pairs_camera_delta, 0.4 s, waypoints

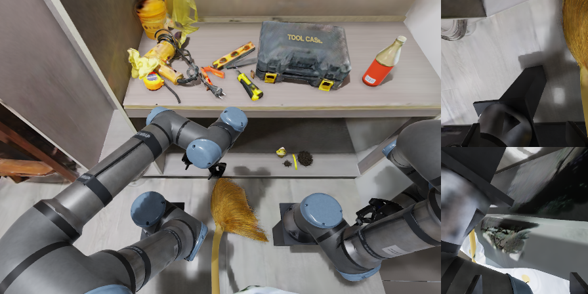R 491 324 802, -78 62 3, 62 78 -2, 88. L -84 96 844, -40 56 72, 89 42 16, 88. Camera 622, -1 -50 -87

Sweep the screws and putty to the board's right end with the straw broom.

R: position x=-12 y=+20 z=+0 rotation rx=-3.8 ry=-3.4 rz=+3.1 | L: position x=+12 y=+24 z=+25 rotation rx=+0.1 ry=+0.5 rz=+2.3
